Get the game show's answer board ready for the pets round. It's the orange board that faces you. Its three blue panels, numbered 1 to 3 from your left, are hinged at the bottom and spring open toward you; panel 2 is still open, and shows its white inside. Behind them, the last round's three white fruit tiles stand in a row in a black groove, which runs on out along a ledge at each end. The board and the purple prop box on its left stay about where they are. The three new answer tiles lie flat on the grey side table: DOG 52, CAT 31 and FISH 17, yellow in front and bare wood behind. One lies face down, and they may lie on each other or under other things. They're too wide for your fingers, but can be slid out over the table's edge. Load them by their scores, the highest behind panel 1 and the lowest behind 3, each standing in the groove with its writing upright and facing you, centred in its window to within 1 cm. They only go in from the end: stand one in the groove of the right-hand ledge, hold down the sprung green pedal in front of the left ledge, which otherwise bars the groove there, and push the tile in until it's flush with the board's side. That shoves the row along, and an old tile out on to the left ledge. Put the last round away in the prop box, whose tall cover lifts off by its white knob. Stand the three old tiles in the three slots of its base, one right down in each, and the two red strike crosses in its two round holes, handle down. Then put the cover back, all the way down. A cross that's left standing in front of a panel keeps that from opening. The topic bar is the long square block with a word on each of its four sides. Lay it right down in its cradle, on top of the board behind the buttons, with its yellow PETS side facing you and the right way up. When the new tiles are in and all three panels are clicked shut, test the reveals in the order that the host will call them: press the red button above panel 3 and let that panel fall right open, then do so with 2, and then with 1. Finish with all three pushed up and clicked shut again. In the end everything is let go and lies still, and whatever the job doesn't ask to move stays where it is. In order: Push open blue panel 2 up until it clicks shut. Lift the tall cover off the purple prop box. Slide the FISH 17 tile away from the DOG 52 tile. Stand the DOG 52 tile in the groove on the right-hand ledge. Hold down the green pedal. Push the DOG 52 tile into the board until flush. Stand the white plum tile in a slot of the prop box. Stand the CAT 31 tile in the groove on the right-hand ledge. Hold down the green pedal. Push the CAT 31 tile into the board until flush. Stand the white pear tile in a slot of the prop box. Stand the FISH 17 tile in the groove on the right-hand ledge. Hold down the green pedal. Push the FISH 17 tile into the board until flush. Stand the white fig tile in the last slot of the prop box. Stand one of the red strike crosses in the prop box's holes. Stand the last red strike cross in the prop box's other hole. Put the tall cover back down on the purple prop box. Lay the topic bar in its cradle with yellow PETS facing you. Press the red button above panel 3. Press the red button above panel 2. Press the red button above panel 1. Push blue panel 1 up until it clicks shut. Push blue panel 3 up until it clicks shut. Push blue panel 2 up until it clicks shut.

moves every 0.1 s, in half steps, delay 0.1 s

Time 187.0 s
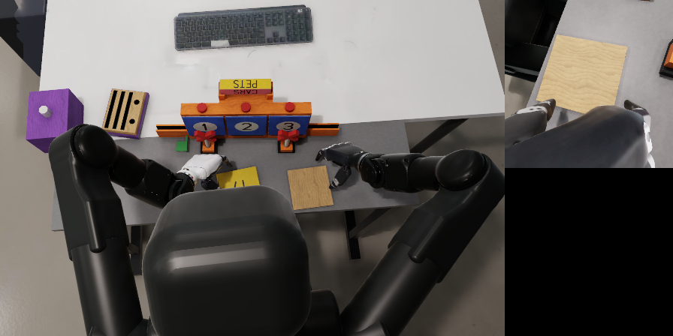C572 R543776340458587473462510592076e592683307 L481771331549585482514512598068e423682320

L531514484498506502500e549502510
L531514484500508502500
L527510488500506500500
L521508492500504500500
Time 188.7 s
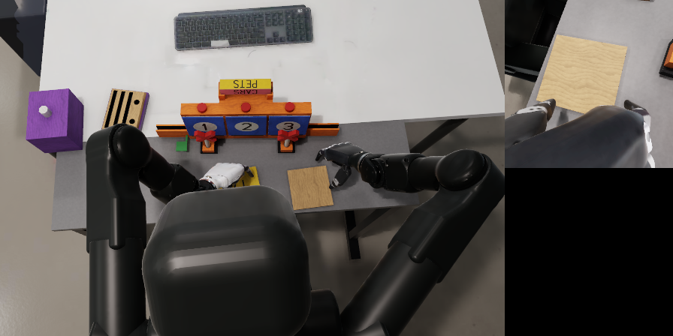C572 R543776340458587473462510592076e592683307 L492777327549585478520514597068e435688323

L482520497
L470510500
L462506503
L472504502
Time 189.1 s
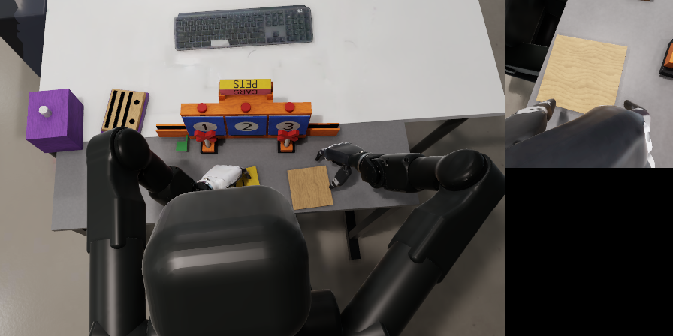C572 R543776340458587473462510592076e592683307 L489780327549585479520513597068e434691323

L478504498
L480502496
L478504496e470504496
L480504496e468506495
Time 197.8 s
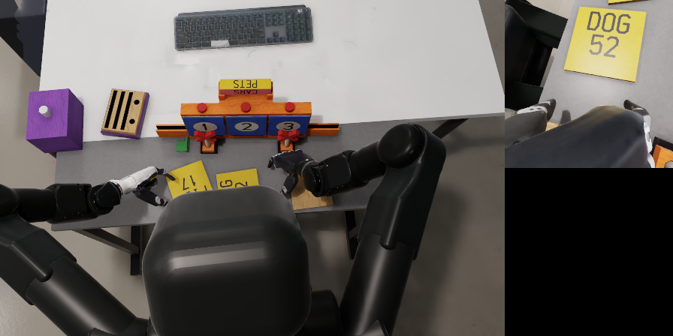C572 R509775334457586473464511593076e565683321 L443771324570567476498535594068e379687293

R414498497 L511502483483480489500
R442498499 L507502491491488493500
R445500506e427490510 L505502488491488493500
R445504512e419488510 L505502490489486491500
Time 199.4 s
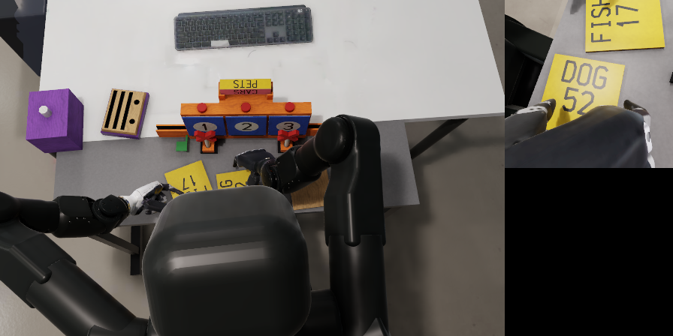C572 R487776336457586472462511592076e540681324 L451770317589543487481562576060e377692291

L499504492494494498500
L496502498
L496502500
L496502500
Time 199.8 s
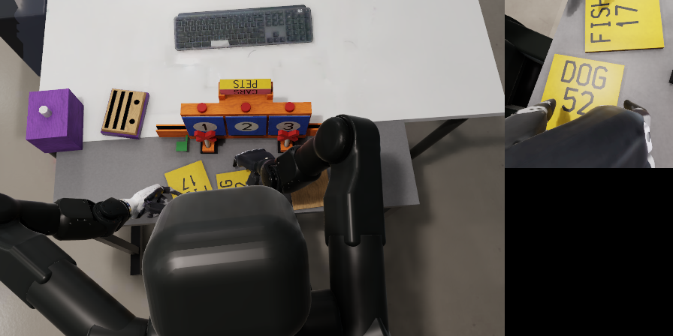C572 R487776336457586472462511592076e540681324 L451770317590542488480564574059e377693291

L496502498
hold
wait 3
R500516500 L509500489491488493494
R500534500 L518498479481478484494
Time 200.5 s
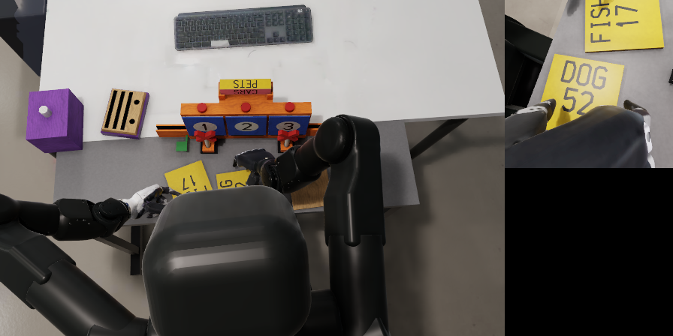C572 R487776336457586473462510592076e539682324 L451770316591540491478566572057e377694290

R500536498 L524500472477476480495
R502532494 L524502472479474480500
R502522496 L524502470479474482500
R500520496 L527504466477476480500
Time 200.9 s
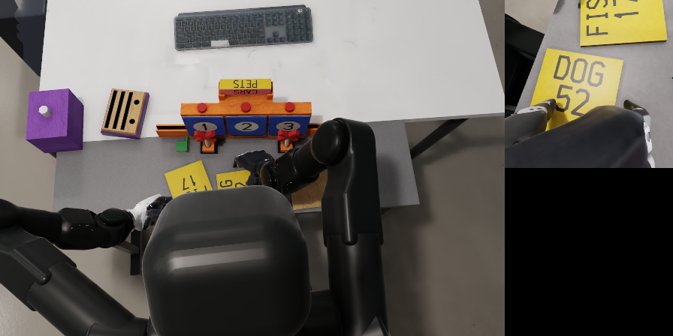C572 R487781337457586473462510592076e539686325 L455770313596529502476577559052e376698289

R504514476 L527504466477476480494
R505508458 L527508466476474480494e492554473
R509506442 L529510466476476480495e493562467
R509506442 L527514466476474480500
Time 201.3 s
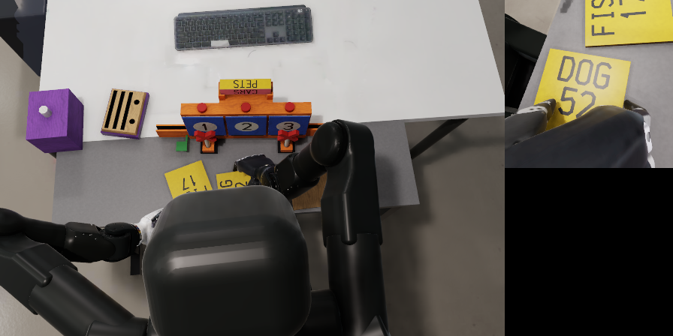C572 R487782332456586474463508592076e539688325 L459770307597516517478589540044e375707285

R511508441 L527518468476474480500
R509508441 L529520468476474480500
R505496466 L528524472477474480500e504578452
R502482496 L530528474477476480500e505584442
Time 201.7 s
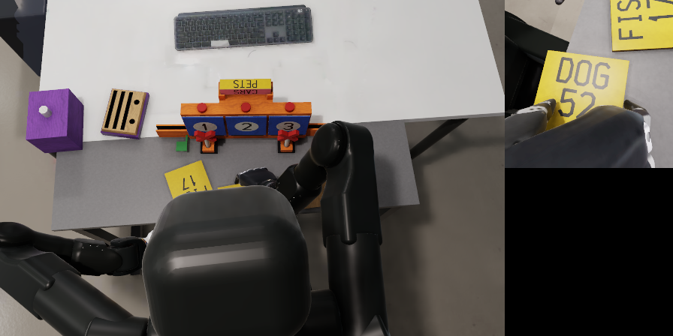C572 R488782323456586474463509592076e539688325 L463773303594507534484596523043e375718279

R501466508 L526534476475476482500
R500460506e492454497 L522534480479480484500
R500462502e490456497 L519528489485484487500e511554459
R500476502 L512516495491490491500e505542458
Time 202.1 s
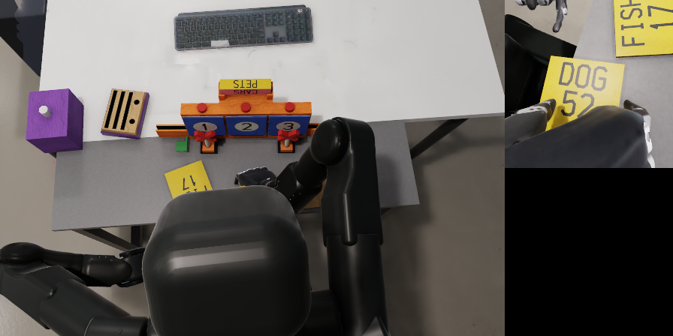C572 R488777324457586473462510592076e538684324 L467778300589503545492599509043e376728272

R500488500 L510516495492492493500
L508520497492492495500
L512520497492492493500e511536467
L512514501492492493500e511538459
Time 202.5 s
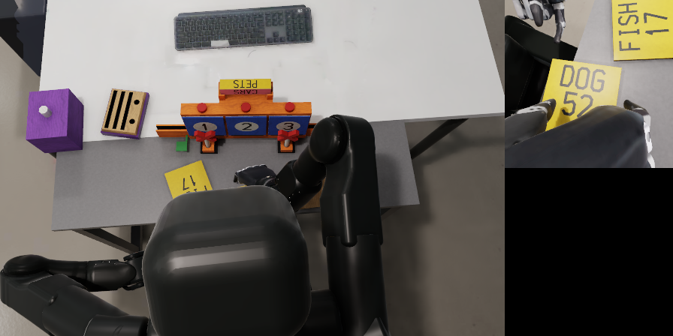C572 R487775324457586473462510592076e537681324 L468781300587502550496600504043e378734267

L510516497492492493500
L508518495492492493500
L508516497494494496500
L508506501e508520479
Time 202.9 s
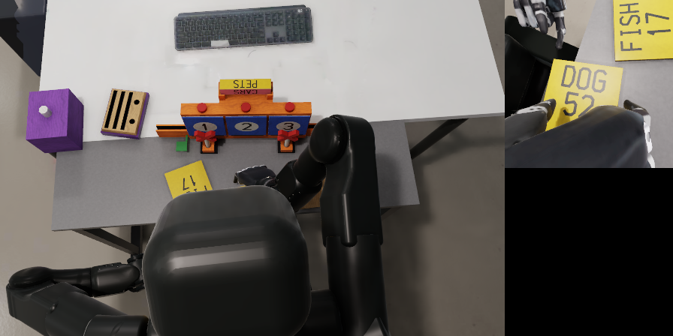C572 R487775324457586473462510592076e537681324 L469784300584501554499600499043e379739261

L506500502e505514482
L504502498
L504502498
L504502500
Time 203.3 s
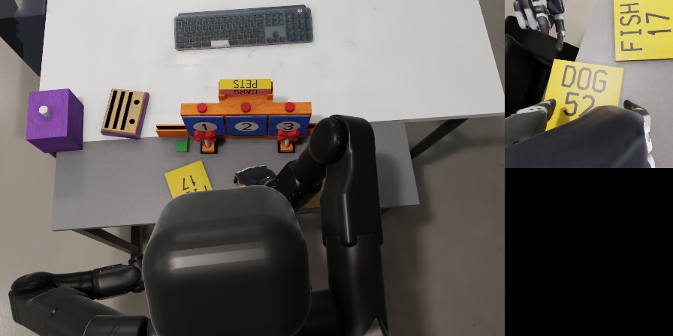C572 R487775324457586473462510592076e537681324 L469784300583501556500600498043e380741259

hold
hold
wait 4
R509476515494498496500 L511500511
R516450531487496491500 L522500524500498500500
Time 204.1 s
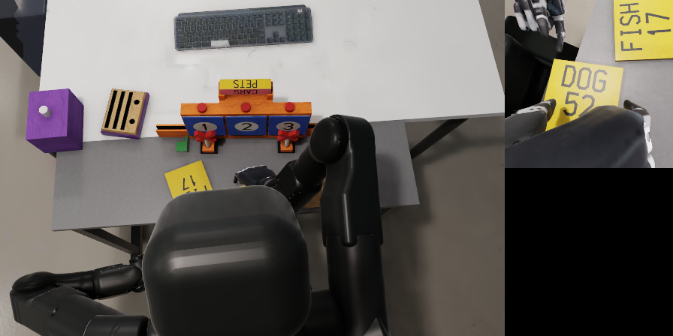C572 R488775322459586468461515591076e538678324 L470785300583501555500600498043e381742260

R518430552489496491500 L530498532
R508446549 L522494524e520524500
R510448545496500496500 L517494519e519524491
R515444539489498491500 L517498515
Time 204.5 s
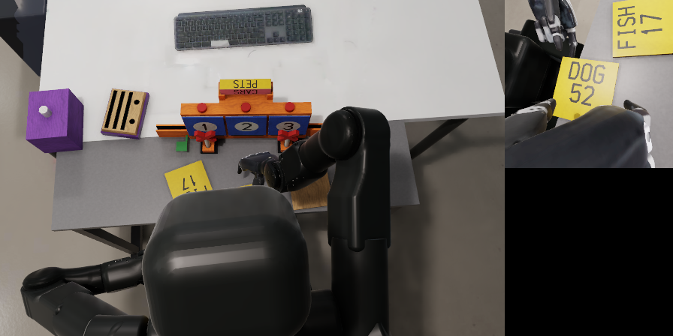C572 R491766329464585461460523589076e540667322 L474784305583501556500600499043e384745262

R516430551489498491500 L523502514
R508448545 L517498511
R511450543496498496500 L515498511498498498490
R517444539489496491500 L515498515498498498490e518516499
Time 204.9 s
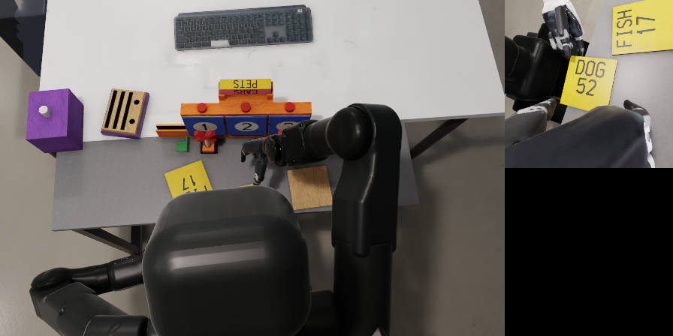C572 R494756334469582453460534585076e542658319 L477785306583501556500600498040e388748262

R516436549491496491500 L519498516e520518500
R509450543496498496500 L515496511
R502476524 L508500501500500500470
R501494510 L502500500500500500470
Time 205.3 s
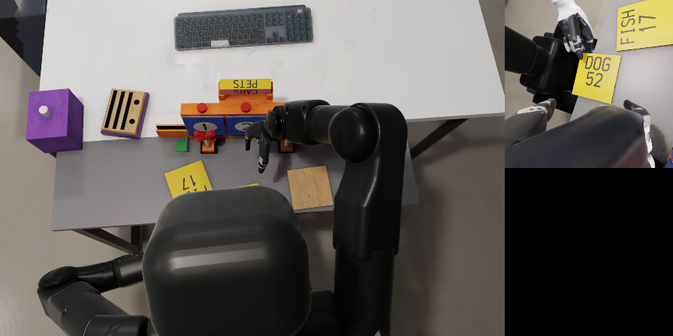C572 R496747340474580446460542581076e542653317 L480784309583500556501600498020e390750263

L500500500500500500494
hold
hold
hold
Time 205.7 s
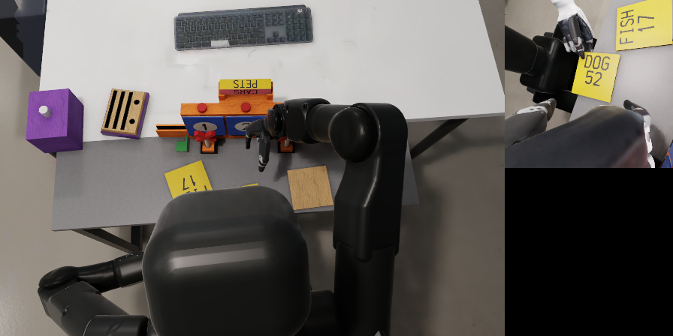C572 R496747341474580446460542581076e542653317 L480785309583501556500600498004e390750263

L500482502
L500468502
L500462504
L497472508
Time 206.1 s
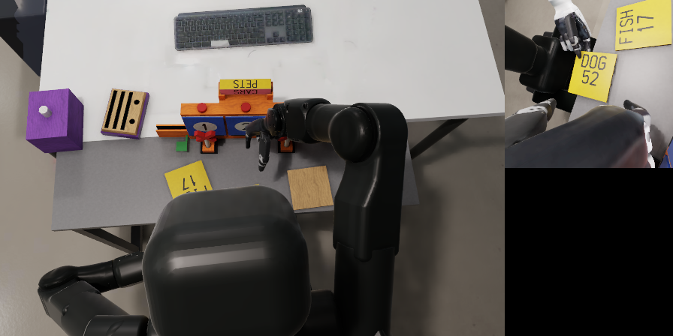C572 R496747341474580446460542582076e542653317 L481781308583501556500600497004e390750263

L495478508
L494480506
L495478508
L495480508
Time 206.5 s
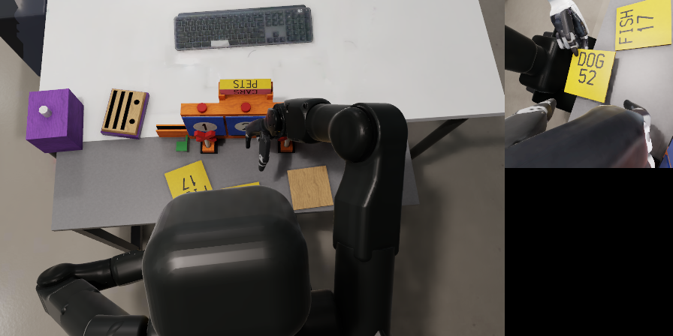C572 R496747341474580446460542582076e542653317 L481778309583501556500600498004e390749265

L495480508
L496480506
L496482506
L496488506
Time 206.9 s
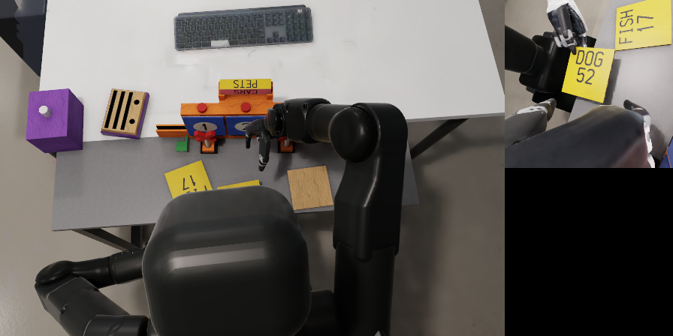C572 R496747341474580446460542582076e542653317 L481775309583501556500600498004e389748266

L496494506
L496496504
L496498504
L496498504
L498498504
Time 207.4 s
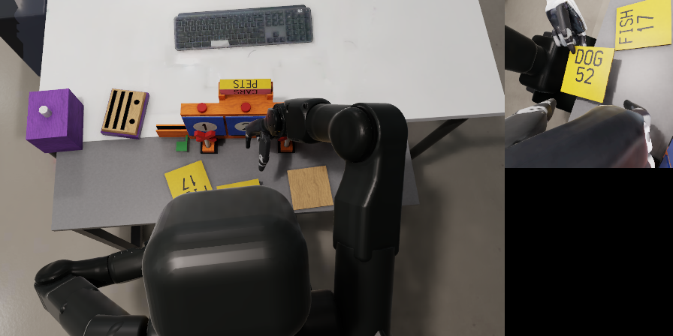C572 R496747341474580446460542582076e542653317 L480774309583501556500600498004e389748266

hold
hold
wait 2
R509476513500498500488 L502492506504506506500
R518452527498498498488 L503482512509514515500
